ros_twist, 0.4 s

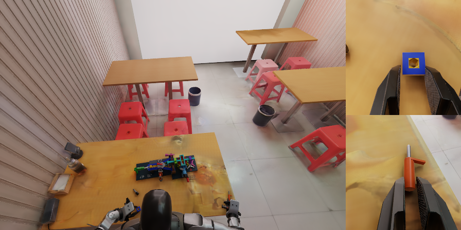R 131 -403 11, 83 -25 -49, -28 -96 0, 11. L 116 176 25, 29 -65 -71, -91 -40 0, 23. Camera -74 -67 1085, 67 -2 -74, -6 -100 -3

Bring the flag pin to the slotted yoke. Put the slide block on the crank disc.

right_twist: {linear: {x: -0.003, y: 0.002, z: 0.068}, angular: {x: 0.00, y: 0.01, z: -0.01}}
right_gripper: {position: 0.000}
left_twist: {linear: {x: 0.003, y: 0.001, z: 0.068}, angular: {x: 0.00, y: 0.01, z: 0.00}}
left_gripper: {position: 0.011}
